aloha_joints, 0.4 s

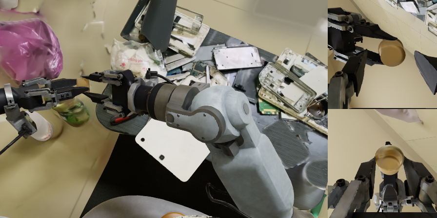R joints -31 86 -14 113 155 18 65, 328 273 568, 5 92 -40, -74 -24 -64, 33. L joints 48 31 36 -120 60 13 -57, 323 284 570, 60 -76 -26, 43 58 -70, 60. Camera 125 37 1235, 29 10 -95, 31 -95 0
[0.838, 0.548, 0.631, -2.088, 1.046, 0.221, -0.986, 0.65, -0.546, 1.496, -0.250, 1.971, 2.706, 0.308, 1.133, 0.36]

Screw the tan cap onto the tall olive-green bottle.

[0.841, 0.545, 0.627, -2.088, 1.049, 0.219, -0.984, 0.22, -0.545, 1.495, -0.250, 1.971, 2.706, 0.307, 1.133, 0.13]
